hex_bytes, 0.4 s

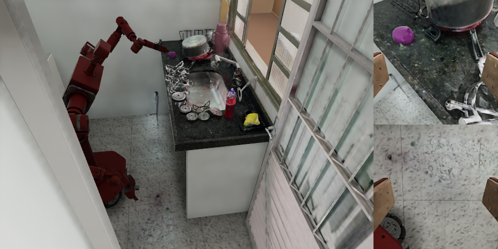R -360 1620 1063, 30 95 4, 14 0 -99, 74. L -187 971 1986, 50 56 66, 80 0 -60, 74. Base. Head 0 42. Camera 1161, 0 67 74, 100 0 0

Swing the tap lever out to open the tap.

8008008008008008000007FE7F88028008008000008387DC7F0800800
